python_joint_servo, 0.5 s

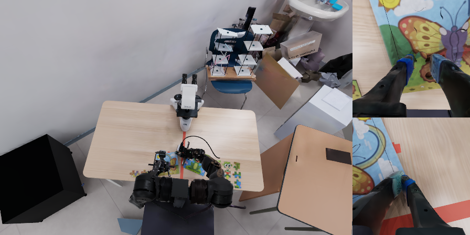R joints 37 3 -75 18 10 32 25, 296 44 16, 19 77 -61, 97 -22 2, 0. L joints 8 -16 23 92 -16 22 63, 194 130 17, 20 1 -98, -2 -100 -1, 20. Camera -101 25 1319, 46 3 -89, 7 -100 1
right.servo_j([0.647, 0.058, -1.303, 0.306, 0.181, 0.556, 0.441])
right.gripper.move(0.000)
left.servo_j([0.147, -0.285, 0.404, 1.602, -0.281, 0.380, 1.107])
left.gripper.move(0.020)

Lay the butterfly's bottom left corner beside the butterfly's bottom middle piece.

right.servo_j([0.649, 0.066, -1.299, 0.314, 0.187, 0.573, 0.424])
left.servo_j([0.147, -0.281, 0.403, 1.600, -0.292, 0.374, 1.099])
left.gripper.move(0.000)
